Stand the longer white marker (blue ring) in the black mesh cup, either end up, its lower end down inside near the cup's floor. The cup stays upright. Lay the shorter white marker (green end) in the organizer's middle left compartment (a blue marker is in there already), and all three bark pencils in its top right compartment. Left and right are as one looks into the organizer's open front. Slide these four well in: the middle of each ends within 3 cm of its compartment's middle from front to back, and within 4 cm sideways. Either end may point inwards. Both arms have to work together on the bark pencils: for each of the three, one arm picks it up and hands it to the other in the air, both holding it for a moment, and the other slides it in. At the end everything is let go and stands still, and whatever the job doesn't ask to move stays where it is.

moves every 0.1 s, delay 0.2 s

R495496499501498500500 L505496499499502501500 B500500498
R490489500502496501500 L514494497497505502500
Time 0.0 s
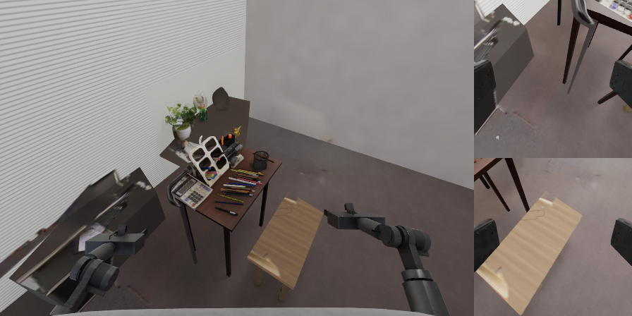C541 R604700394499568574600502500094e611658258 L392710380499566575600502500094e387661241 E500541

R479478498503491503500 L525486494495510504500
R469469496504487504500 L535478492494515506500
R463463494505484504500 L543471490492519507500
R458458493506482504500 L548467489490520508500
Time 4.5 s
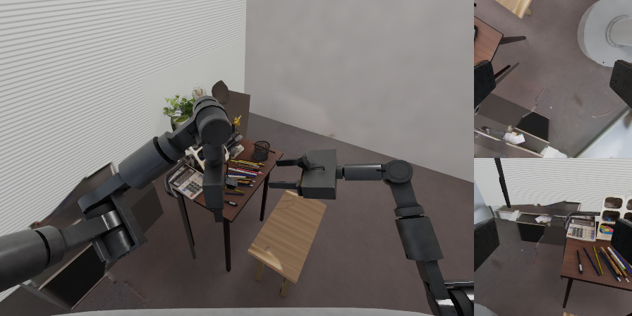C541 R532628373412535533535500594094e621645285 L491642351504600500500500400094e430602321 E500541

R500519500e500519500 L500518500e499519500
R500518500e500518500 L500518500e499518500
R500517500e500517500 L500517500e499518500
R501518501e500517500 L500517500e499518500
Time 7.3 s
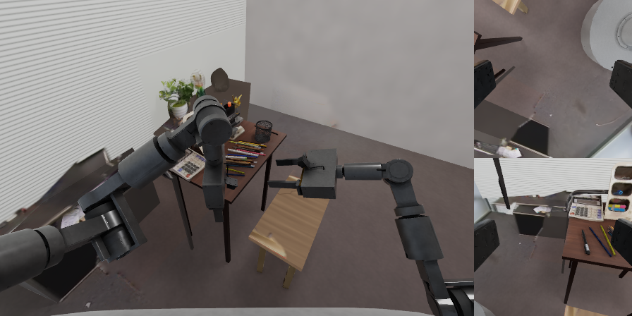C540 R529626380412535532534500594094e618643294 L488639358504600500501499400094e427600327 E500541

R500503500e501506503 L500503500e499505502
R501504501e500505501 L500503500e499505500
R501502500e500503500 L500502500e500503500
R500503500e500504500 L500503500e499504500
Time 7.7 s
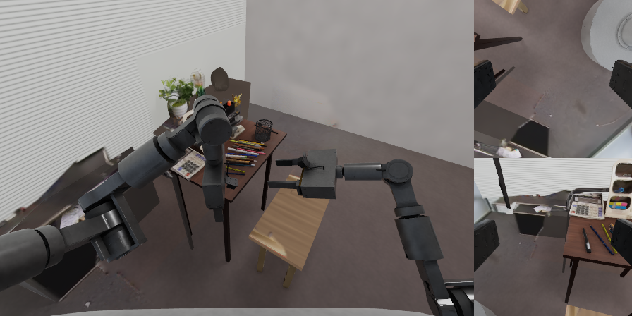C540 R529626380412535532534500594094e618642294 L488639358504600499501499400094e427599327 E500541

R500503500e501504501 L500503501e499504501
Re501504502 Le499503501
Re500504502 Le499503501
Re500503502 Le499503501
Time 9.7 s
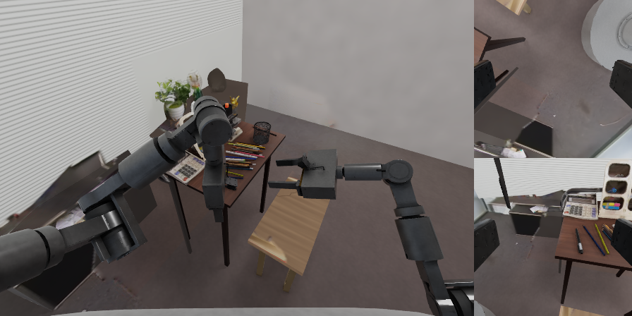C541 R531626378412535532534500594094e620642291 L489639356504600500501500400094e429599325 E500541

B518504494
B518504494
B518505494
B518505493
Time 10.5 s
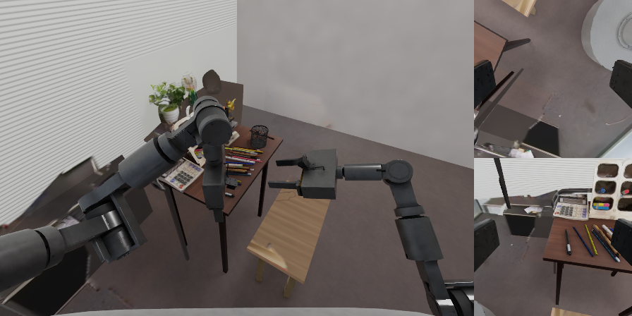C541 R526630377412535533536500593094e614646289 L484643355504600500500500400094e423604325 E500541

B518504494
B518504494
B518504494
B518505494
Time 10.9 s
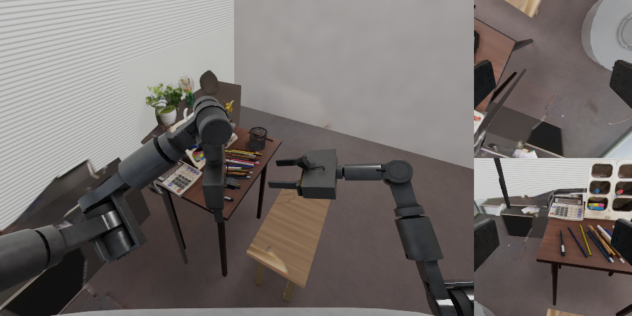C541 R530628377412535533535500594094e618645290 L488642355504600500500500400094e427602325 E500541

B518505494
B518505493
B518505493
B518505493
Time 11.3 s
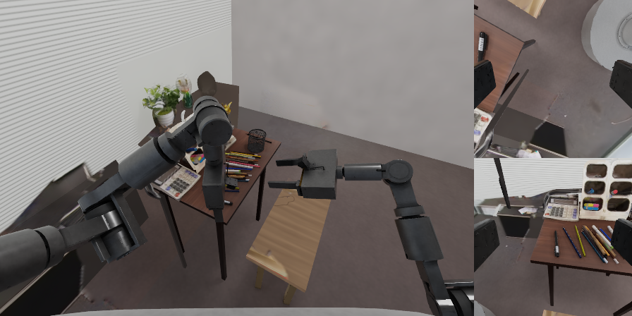C541 R530625379412535532535500594094e619641292 L488638357504600500501500400094e428599326 E500541

B518505494
B518505494
B518504494
B518504494
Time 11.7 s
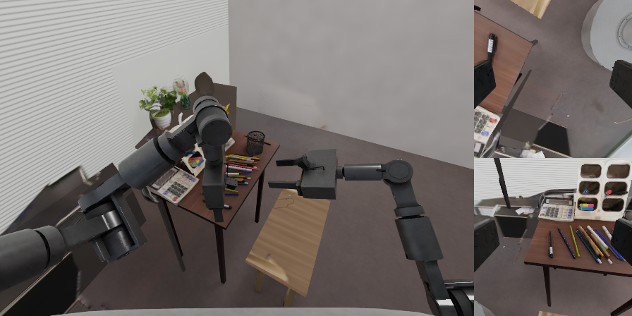C540 R528624381412535533536500593094e616640293 L486637359504600500500500400094e425598329 E500541

B518504493
B518505493
B518505493
B518505494
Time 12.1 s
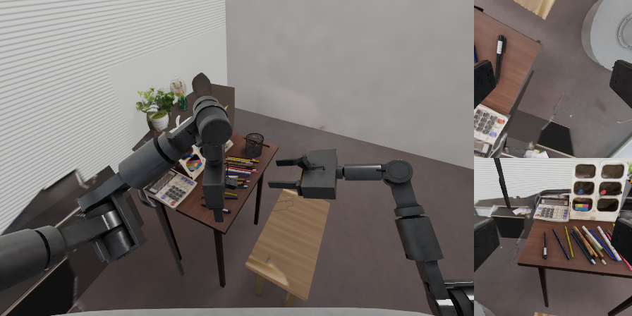C542 R528630380413535534536500593094e615647292 L486644358504600500499500400094e425604329 E500541

B518505494
B518505494
B518505493
B518505493
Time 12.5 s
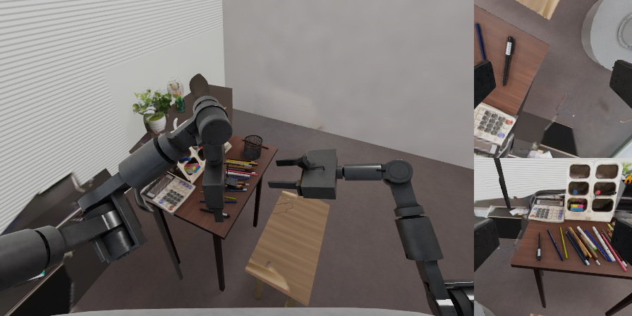C541 R530625376412535532534500594094e619642289 L488639354504600500501500400094e428599322 E500541

B518504493
B518504493
B518504494
B518505494
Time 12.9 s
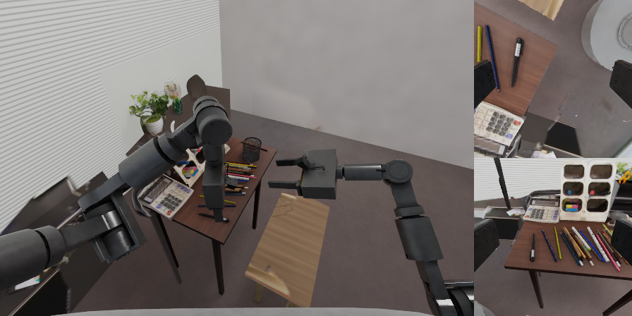C541 R529625378412535533535500594094e618642291 L488639356504600500500500400094e427599325 E500541

B518505494
B518505494
B518505494
B518505494
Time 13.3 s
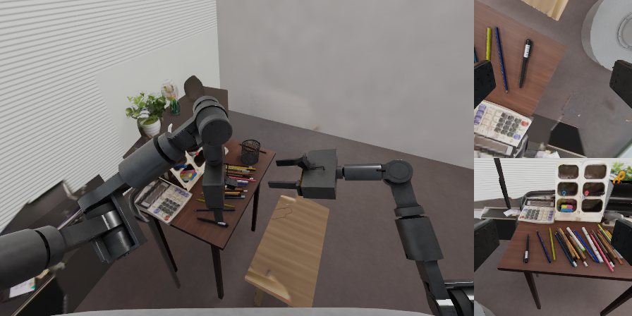C541 R533627379412535533535500594094e622644292 L491641357504600500501500400094e431601326 E500541

B518505493
B518505493
B518504493
B518504494
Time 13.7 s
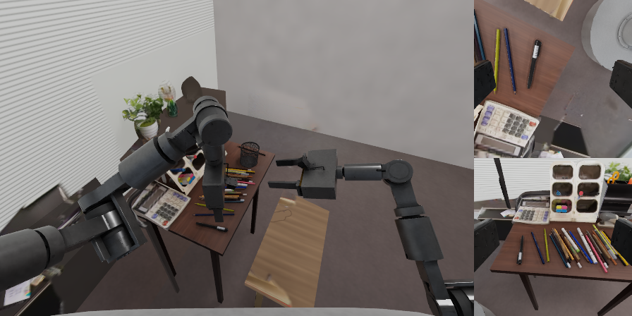C541 R531624383412535534536500593094e619641295 L489638362504600500499500400094e428598332 E500541

B518504494
B518505494
B518505494
B518505493
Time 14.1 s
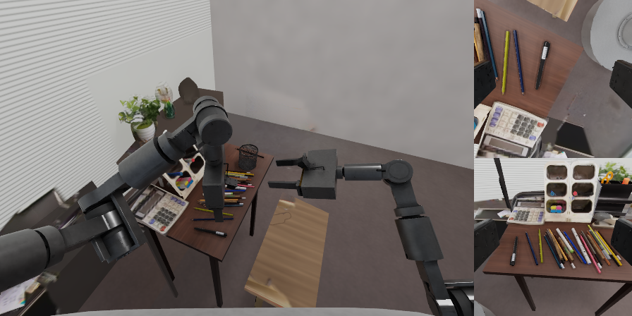C541 R530627378412535531533500594094e620643292 L489640355504600500502500400094e428601323 E500541

B518505493
B518505493
B518505494
B518505494
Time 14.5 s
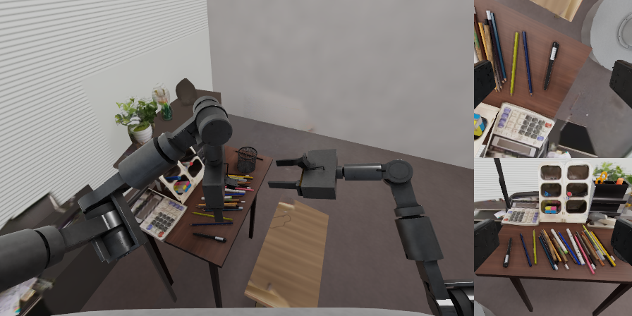C540 R531628376412535532535500594094e620644289 L490641354504600500501500400094e429602323 E500541

B518505494
B518504494
B518504493
B518504493
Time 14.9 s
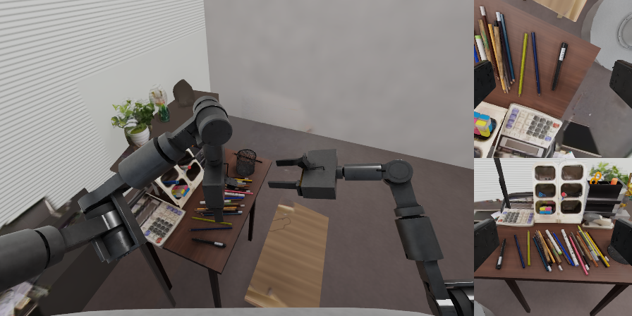C541 R530626380412535533535500594094e619642292 L489639357504600500501500400094e428600327 E500541

B518505493
B518505494
B518505494
B518505494
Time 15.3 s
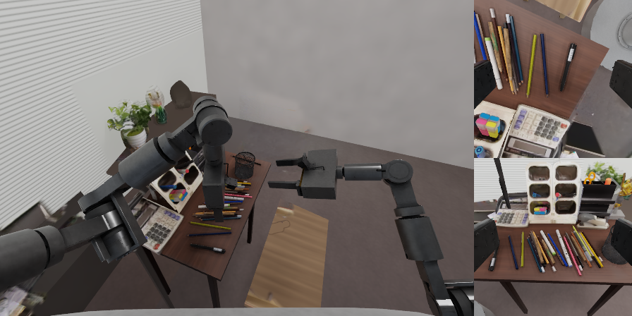C541 R527627379412535533535500594094e616644292 L486641357504600500501500400094e425601326 E500541

B518505494
B518505493
B518504494
B518504494
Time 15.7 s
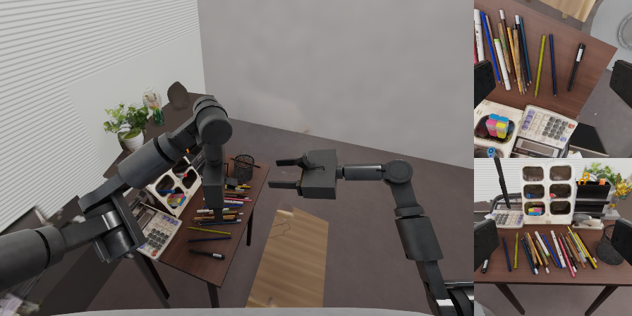C541 R533631379412535533536500593094e621647291 L491644357504600500500500400094e430605327 E500541

B518504493
B518504493
B518504493
B518504493
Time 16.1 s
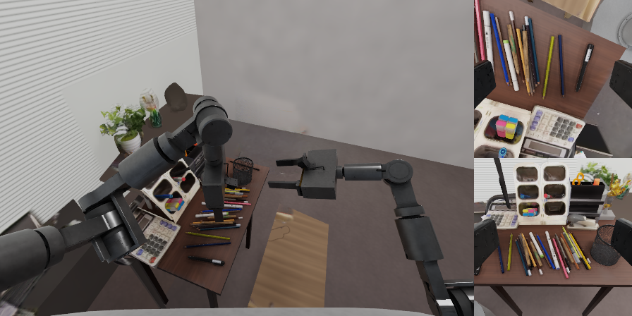C541 R533628374412535532534500594094e623644288 L492641352504600500501500400094e431602321 E500541

B518504494
B518504494
B518504494
B518504494
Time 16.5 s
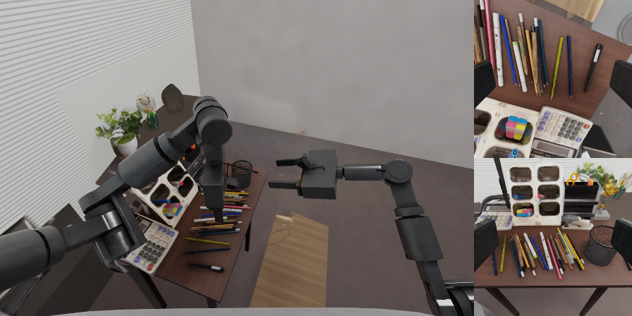C542 R531627376412535533535500594094e620644289 L490641355504600500500500400094e429601324 E500541

B518504494
B518504493
B518504493
B518504493
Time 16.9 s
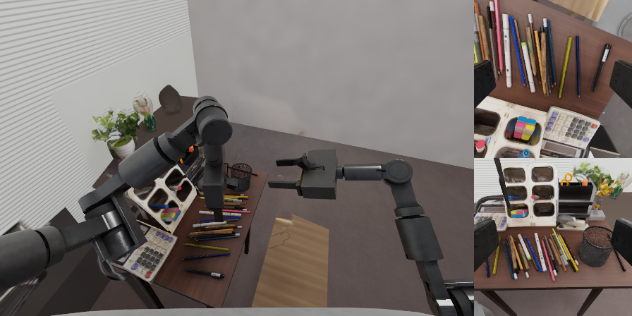C541 R533629375412535534536500593094e621646287 L491643353504600500500500400094e430603323 E500541

B518503494
B518503494
B518503494
B519503494
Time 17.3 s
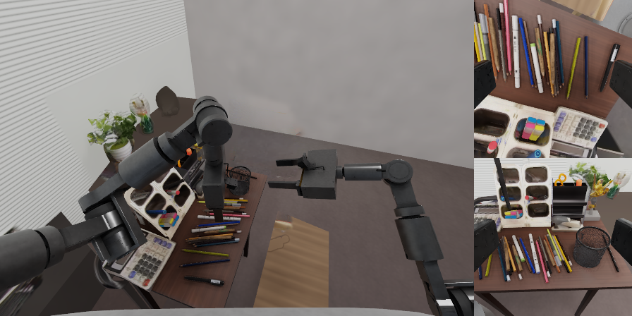C542 R525632375412535533535500594094e614649287 L484646353504600500500500400094e423606322 E500541

B519503493
B519503493
B519503493
B518503493
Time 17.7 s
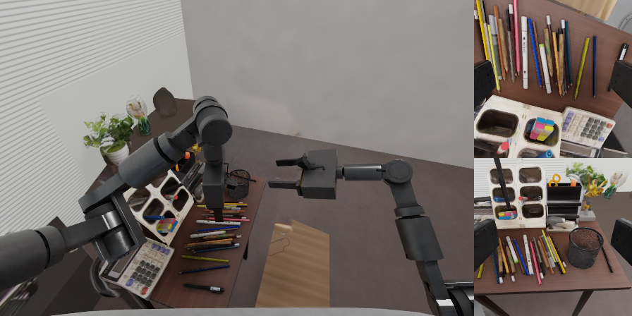C541 R531626380412535533535500594094e620642292 L490639358504600500500500400094e429600327 E500541

B513502495
B508501497
hold
hold
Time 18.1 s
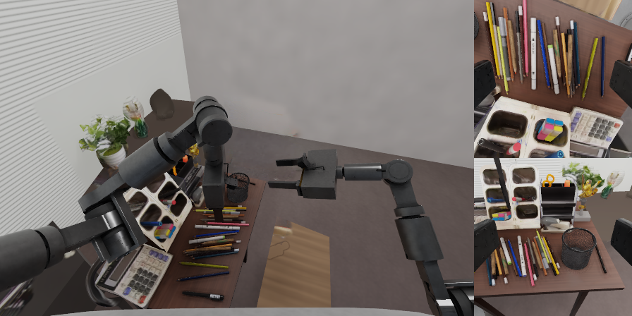C541 R530626380412535532535500594094e619643293 L488640358504600500501500400094e428600327 E500541

hold
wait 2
L501508502500500500460
L503515505500501500460
L506533511501502501460
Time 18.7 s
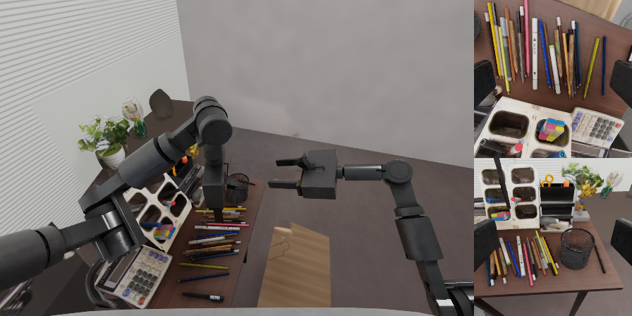C541 R530626380412535532534500594094e619643293 L489640358504600500501500400084e428601327 E500541

L509548516501502502460
L509556517500502502473e504508495
L509558517500503502489e508508494
L505552510
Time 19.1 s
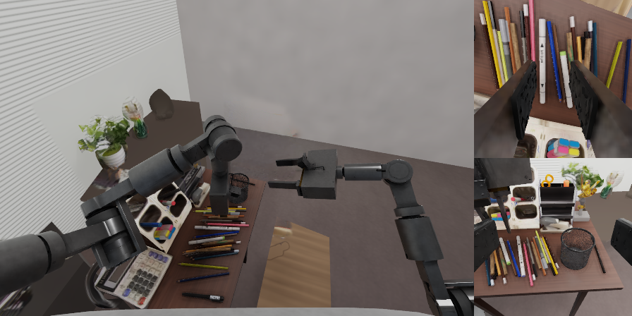C541 R530626380412535532534500594094e619643293 L492660365502600500498500400018e429604325 E500541

L503545504
L502533501
L500523499
L500511500
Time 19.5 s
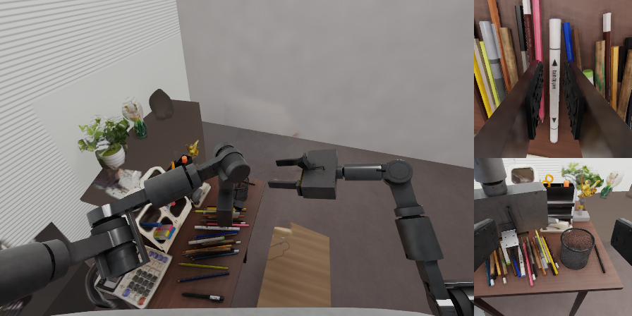C541 R530626380412535532534500594094e619643293 L493678368500600500496500400015e431608322 E500541

L500502500e503505496
Le503504496
hold
hold
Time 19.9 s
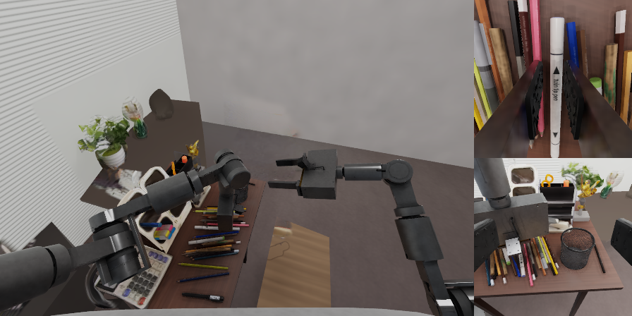C541 R530626380412535532534500594094e619643293 L493682368501600501496501400015e431610321 E500541

hold
L500502500
L500504499
L500504499
L500504499
L500504499
